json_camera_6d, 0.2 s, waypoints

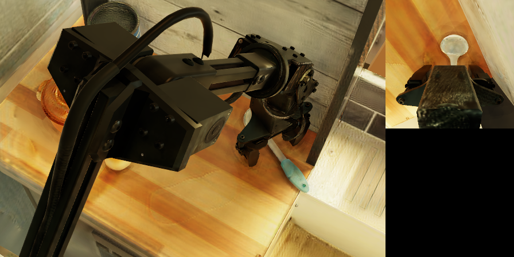R 96 20 716, -1 50 87, 87 -42 25, 56. Camera 645, 0 -50 -87
{"arm": {"position": [0.096, 0.020, 0.716], "rotation": [-0.486, -0.760, 0.432, 0.874, -0.417, 0.249], "gripper": 0.056}}

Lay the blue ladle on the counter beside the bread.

{"arm": {"position": [0.096, 0.021, 0.718], "rotation": [-0.492, -0.756, 0.431, 0.870, -0.423, 0.252], "gripper": 0.013}}
